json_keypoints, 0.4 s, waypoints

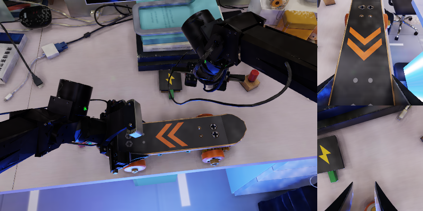R 427 -137 73, 28 -5 -96, -27 -96 -3, 29. L 294 34 69, 0 -81 -58, -100 -1 1, 80. Camera 77 17 605, 49 -5 -87, -11 -99 0
{"right": {"points": [393.5, -131.2, 188.0, 433.9, -113.2, 73.7, 420.5, -160.8, 72.2]}, "left": {"points": [293.6, 131.3, 139.4, 243.8, 33.5, 69.5, 343.9, 34.3, 68.9]}}

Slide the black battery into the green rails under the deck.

{"right": {"points": [375.1, -82.2, 179.2, 425.7, -63.2, 69.4, 418.8, -111.0, 68.6]}, "left": {"points": [293.4, 131.1, 139.4, 264.3, 33.5, 69.4, 323.1, 33.9, 69.0]}}
